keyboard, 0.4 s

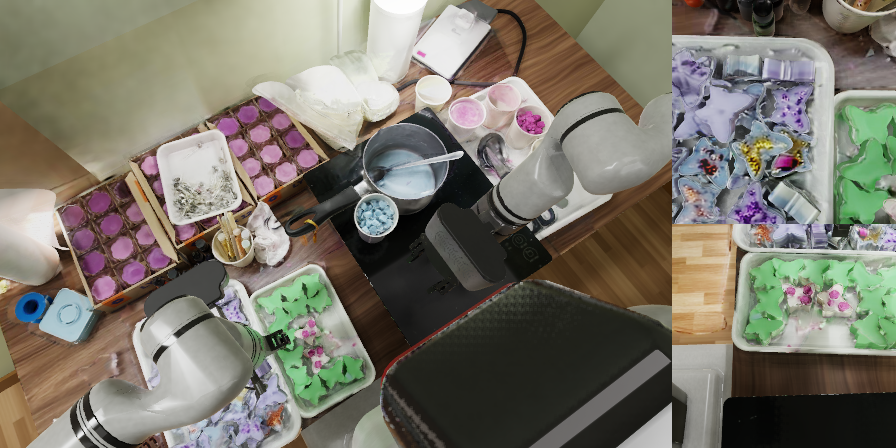R 141 642 139, -31 93 -18, -51 0 86, 51. L -113 675 16, 1 100 0, 88 -1 47, 51. Camera 773, 0 95 32, 100 0 0

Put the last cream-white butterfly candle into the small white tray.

L> a95 r11 s41 e13
